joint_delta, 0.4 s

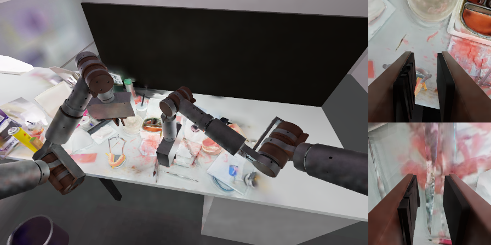R joints -35 109 57 -46 18 100 -22, 538 46 33, 0 0 -100, 95 -31 0, 19. L joints -131 -92 124 -106 -17 131 -60, 622 243 168, 21 2 -98, 10 -99 0, 16. Torso joints 506. Base. Head 0 47. Camera 153 -2 666, 68 0 -73, 0 -100 0

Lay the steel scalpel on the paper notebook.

R504496481513519488505499 L500500500500500500500499 B500500500 E500500
